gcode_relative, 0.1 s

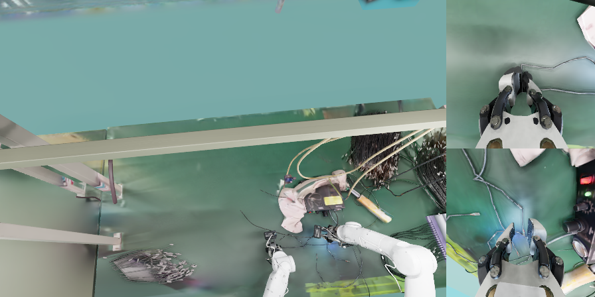R 424 -177 57, 9 25 -96, 93 -37 -1, 25. L 418 134 11, 43 0 -90, 1 -100 1, 2. Camera 427 423 1628, 37 -6 -93, -17 -99 0

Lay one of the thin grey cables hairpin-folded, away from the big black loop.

T1 G91 G1 X0.6 Y-1.2 Z-4.1 A0.3 B0.2 C0.8 S26.0
T2 G91 G1 X0.0 Y0.0 Z0.0 A0.0 B0.0 C0.0 S0.0
